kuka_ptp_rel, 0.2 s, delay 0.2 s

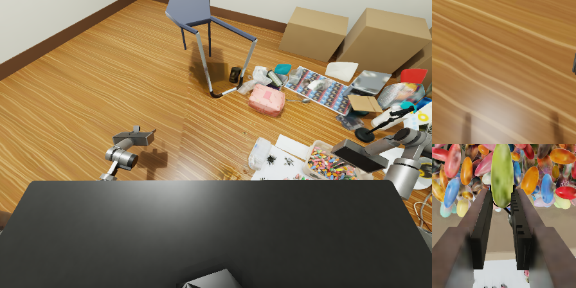R joints 108 -59 -63 -80 18 110 7, 380 -605 129, 1 -1 -100, -61 -79 0, 11. L joints -79 -88 104 -101 17 43 -21, 601 392 116, 76 0 -65, 0 -100 -1, 92. Torso joints 12. Base. Camera 144 -1 833, 46 -1 -89, 0 -100 1

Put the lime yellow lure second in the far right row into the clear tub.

R: PTP_REL {A1 -0.57, A2 -1.12, A3 -0.28, A4 4.01, A5 -0.73, A6 -4.60, A7 -0.66}
R: GRIP(8.4)
